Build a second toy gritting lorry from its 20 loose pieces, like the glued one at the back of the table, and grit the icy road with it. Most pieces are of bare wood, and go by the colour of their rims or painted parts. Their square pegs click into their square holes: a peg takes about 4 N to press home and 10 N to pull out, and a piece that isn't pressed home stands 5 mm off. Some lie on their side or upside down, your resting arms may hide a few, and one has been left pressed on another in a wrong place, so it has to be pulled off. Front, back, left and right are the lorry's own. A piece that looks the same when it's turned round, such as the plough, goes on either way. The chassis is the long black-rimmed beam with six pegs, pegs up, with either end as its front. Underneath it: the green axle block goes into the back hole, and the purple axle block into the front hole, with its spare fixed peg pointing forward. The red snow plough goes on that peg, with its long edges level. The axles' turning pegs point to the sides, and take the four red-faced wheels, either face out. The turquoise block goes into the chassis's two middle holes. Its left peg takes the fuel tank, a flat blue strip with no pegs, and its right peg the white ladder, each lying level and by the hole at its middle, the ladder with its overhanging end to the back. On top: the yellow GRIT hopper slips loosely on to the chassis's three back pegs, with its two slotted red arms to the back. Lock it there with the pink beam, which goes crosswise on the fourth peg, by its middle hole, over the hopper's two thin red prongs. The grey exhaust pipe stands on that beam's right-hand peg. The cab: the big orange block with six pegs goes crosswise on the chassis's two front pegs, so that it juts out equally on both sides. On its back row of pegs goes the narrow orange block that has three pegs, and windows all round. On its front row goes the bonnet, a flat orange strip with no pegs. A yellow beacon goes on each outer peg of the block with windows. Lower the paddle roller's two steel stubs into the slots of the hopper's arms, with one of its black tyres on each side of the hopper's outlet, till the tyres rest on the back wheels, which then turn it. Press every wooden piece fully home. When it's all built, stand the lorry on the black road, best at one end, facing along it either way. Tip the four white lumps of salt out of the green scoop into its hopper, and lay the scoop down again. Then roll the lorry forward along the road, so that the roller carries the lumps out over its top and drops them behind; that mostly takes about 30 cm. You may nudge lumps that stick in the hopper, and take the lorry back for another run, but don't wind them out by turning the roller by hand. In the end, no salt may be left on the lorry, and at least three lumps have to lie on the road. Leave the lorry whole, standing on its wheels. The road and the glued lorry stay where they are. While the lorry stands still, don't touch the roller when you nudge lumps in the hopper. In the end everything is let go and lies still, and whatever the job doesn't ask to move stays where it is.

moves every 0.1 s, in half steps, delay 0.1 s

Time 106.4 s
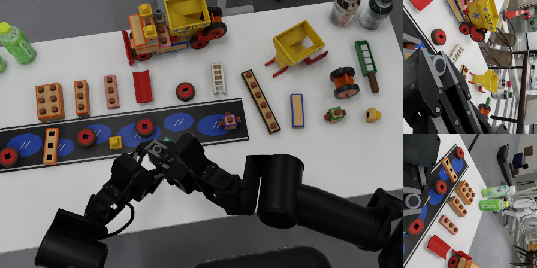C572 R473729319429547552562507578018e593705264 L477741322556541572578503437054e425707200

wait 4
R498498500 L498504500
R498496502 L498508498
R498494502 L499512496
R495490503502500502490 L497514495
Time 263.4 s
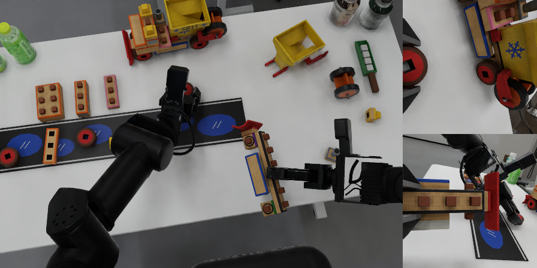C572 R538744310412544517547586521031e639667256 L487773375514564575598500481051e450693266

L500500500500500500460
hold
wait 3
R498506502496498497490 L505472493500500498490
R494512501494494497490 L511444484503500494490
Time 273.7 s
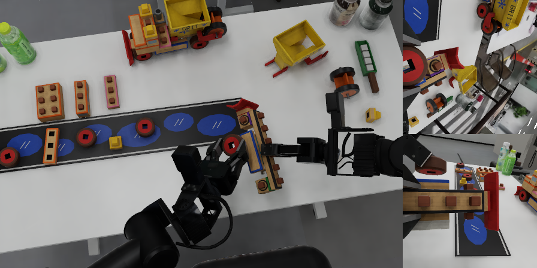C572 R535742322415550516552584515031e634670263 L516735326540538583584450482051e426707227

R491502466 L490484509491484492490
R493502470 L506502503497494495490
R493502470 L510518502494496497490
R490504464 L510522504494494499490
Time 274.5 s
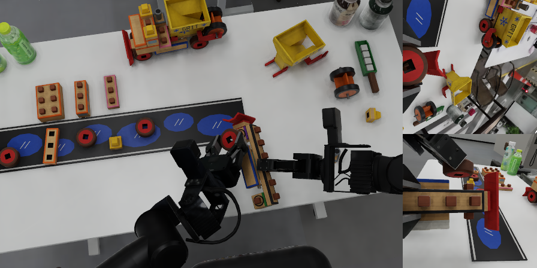C572 R532743313416552516554583515031e637669259 L516735329532542585583445496051e431709227

R495502481 L505508497
R493502479 L505508497
R495502479 L502508498
R496502485 L504506499
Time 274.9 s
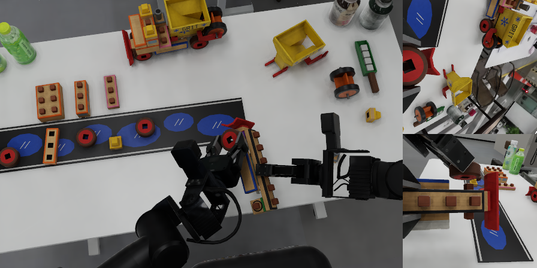C572 R532743310416552516554583514031e637668258 L516736329532542585583445496051e431709227

R497502491 L503506496
R499502496 L503504496
R499502496 L503504496
R499502496 L502504498
R499502496
R499500496
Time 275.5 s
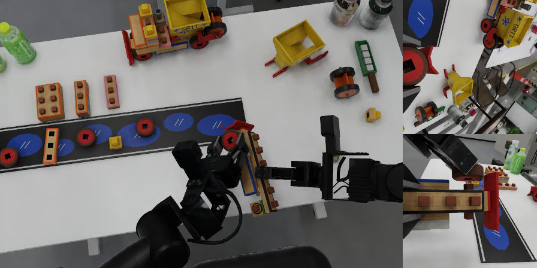C572 R532743309416552516554583514031e638668258 L516736328532542585583445496051e431709227

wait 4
L502502500
L504506501
L504506501
L504506501
L504504501
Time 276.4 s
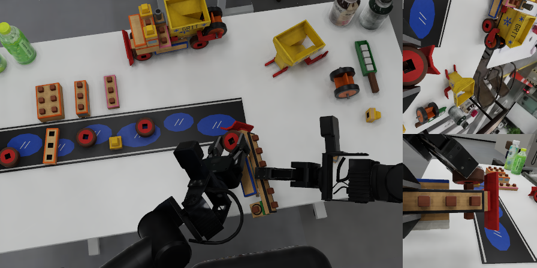C572 R531743309416552515554583514031e638668258 L517737328532542585584445496051e432710227

L504504501
L504504499
L503502496
L504500499
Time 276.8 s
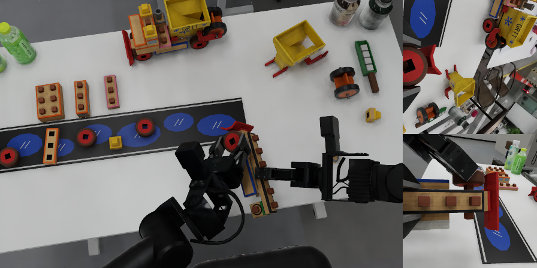C572 R531743309416552515554583514031e638668258 L518738328532542585584445496051e433710227

L506498503
L503500505
L499500506
L497500504
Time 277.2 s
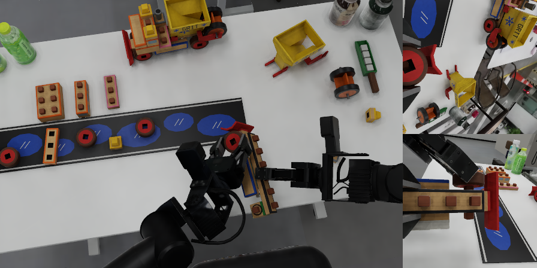C572 R531743309416552515554583514031e638668258 L518739328532543585584445496051e433710227

L496502501
L498500500
L502500500
hold
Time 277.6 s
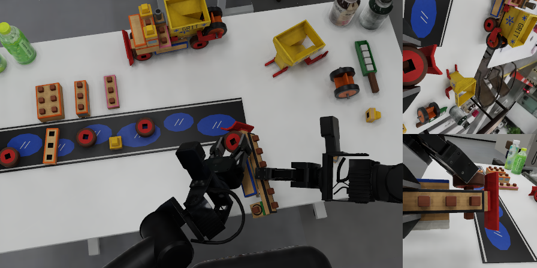C572 R531743309416552515554583514031e638668258 L518739328532542585584445496051e433710227

hold
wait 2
L502502502
L504506503
L508512499498500500490
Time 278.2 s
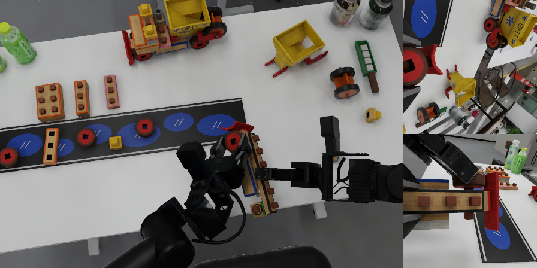C572 R532743309416552515554583514031e638668258 L518739329532542585583445496051e434710227

L511518498
L513520496
L513522494496502499490
R494496497 L509518493
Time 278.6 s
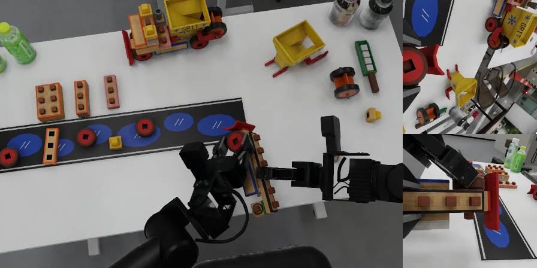C572 R533744309417553516555582514031e638668258 L520741329532542585583445497051e435711228

R492494497 L507514493
R492492497 L499502494
R492494497 L495494495500502502490
R492494499 L490486496
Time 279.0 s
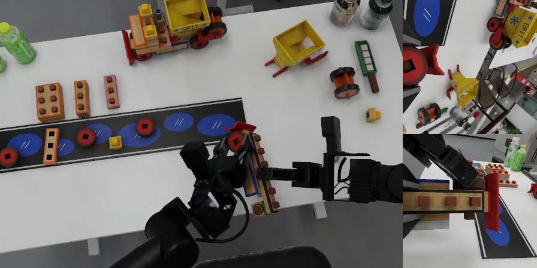C572 R532744309416553516555583514031e638668258 L520741329532543585583444497051e435711228

R496498499 L488482498
L492486499
R504504503 L498492500
R506506503 L500496500
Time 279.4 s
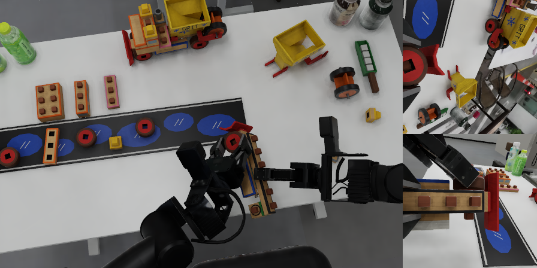C572 R531742308415551515553584514031e637668258 L518739328532543584584445497051e433710228

R506506503 L500496502
R506506503 L500496502
R506504503 L500496500
R506504503 L500496500
R506504503 L500496502
R506504503
R504504503
R504502503
R504502503
R504502503
R504502501
R504502501
R502502500
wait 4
L500500500500500500514
L500500500500500500511
L499498496500500500509
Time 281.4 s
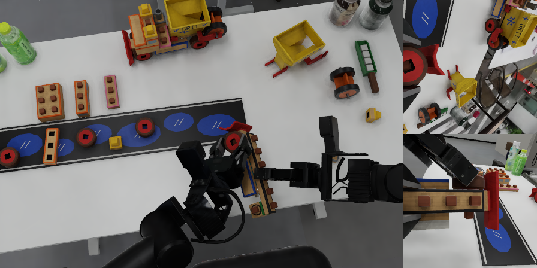C572 R532743309416552516554583514031e637668258 L518738329532543584583445496056e433710227

R491492492 L496508489
R484490514503502505490 L486496463
R478490535505506505490 L477486442
R478488547505508505490 L458510461496494510500
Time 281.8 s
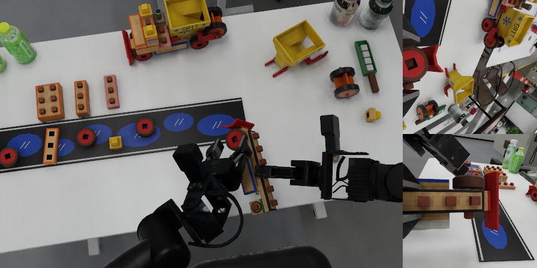C572 R530743312416551518554583514031e637669259 L516734324532542585583445496061e430709225

R480484549507508505490 L441536490493486517500
R486486538506506503490 L449536502493486515500
R487488532506506503490 L450538510495486517500
R486488538505508505490 L442548517495484519500
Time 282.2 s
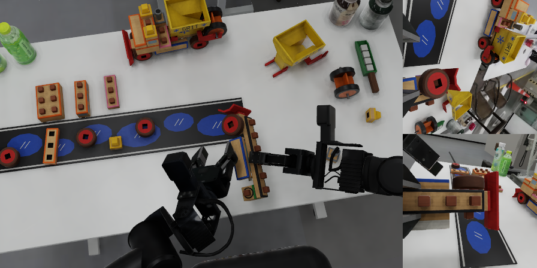C572 R528742319416549523553584514031e635672260 L507738323521546586588452504061e427708223

R484488538505506505490 L442550519493484519500
R484488538505506505490 L444546521495484519500
R483486540505506505490 L442546523495484519500
R484488538506506503490 L444546521493484519500e516508501
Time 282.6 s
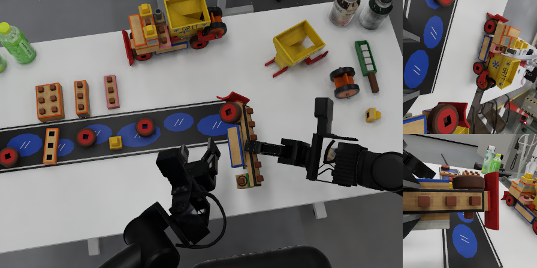C572 R525741326416546529551585514031e632675262 L494747328503550587592466516061e428708224

R483486540508508503490 L442544521495484519500e518508501
R483486540507508505490 L442548519495482519500
R484488536505506505490 L442550517493484519500
R486488536505506505490 L444544521493484517500
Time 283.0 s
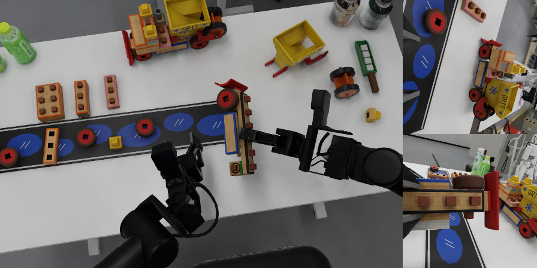C572 R523740332417544534551585514031e630677264 L484753333489551585594477526061e430709225

R485484540505506505490 L440544522495484519500
R486486536506506503490 L448542520495484517500
R488486524506504503490 L466530509496490512500
R491490521 L472524508496492510505
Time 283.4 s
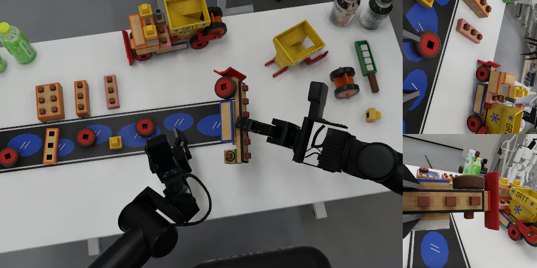C572 R521738339418541539550586515031e627680266 L473760338474551582592489537061e434710229

R491490521504504503490 L470526507496492510505
R491488521504504503490e490514498 L472524508496492510500
R491490515 L477522504497494508500
R494494511 L479518503497494508500
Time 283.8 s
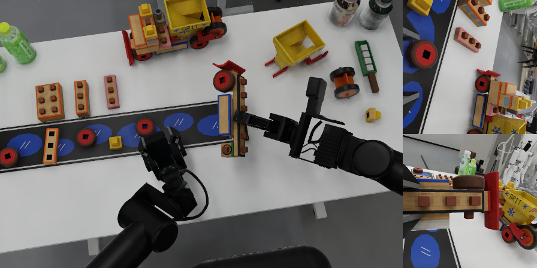C572 R520737342418540541549586515031e625681266 L469763339468550580591494541065e435710230

R494494509502502502490 L482516501497494506500
R492492511 L486516502497496506500
R494492511 L486516502497496506500
R494492509502502502490 L486516502497496506500
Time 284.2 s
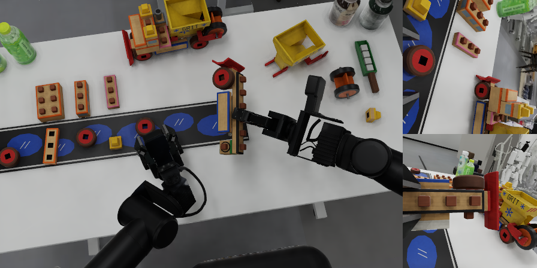C572 R519738343418539542549586515031e624682266 L466765341463549579590497544065e437710232

R494490509 L486514500497496504500
R495492507 L490512496
R495494503 L495510495
R497494504 L497508495
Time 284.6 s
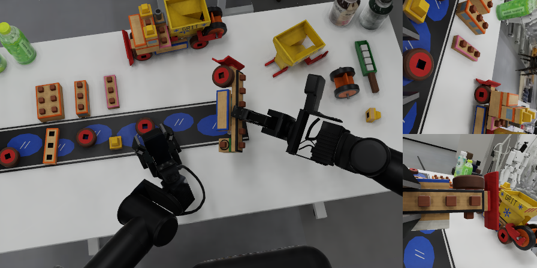C572 R519737344419539543549586515031e624683266 L465766341462549578589498545065e437710232

R497494504 L497508495
R497494504 L497508495
R498494502 L499508496
R498496502 L500506498
L500504498
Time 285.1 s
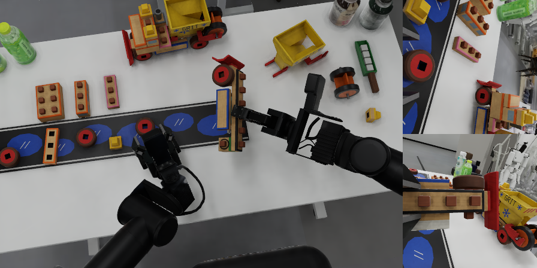C572 R519737345419539543549586515031e624683267 L464766341461550578589499545065e438710232

hold
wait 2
L492508511
L486516522
L485512528500500502500
